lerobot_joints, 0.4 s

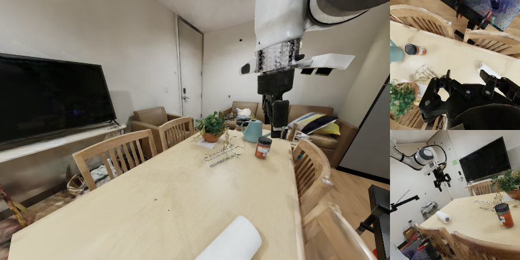R joints 7 1 13 -123 -10 114 -10, 478 137 311, -10 -20 -97, -55 83 -11, 88. Camera 370 512 438, 74 -56 -37, -60 -80 -1
{"j1.pos": 7.3, "j2.pos": 0.8, "j3.pos": 12.7, "j4.pos": -122.9, "j5.pos": -9.7, "j6.pos": 114.2, "j7.pos": -9.6, "grip.pos": 100}

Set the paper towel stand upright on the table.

{"j1.pos": 7.2, "j2.pos": 16.7, "j3.pos": 11.8, "j4.pos": -108.0, "j5.pos": -17.7, "j6.pos": 109.2, "j7.pos": -20.9, "grip.pos": 100}
